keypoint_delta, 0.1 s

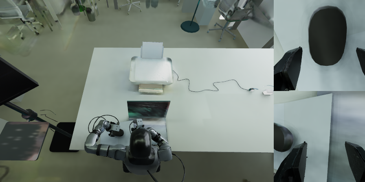R -25 1121 301, -40 84 37, 92 36 16, 52. L -190 1138 287, 39 92 -7, -17 0 -98, 76. Camera 1204, -1 86 51, 100 1 0

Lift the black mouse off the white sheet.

R500500500496499499504502501 L495520500509493492513495500
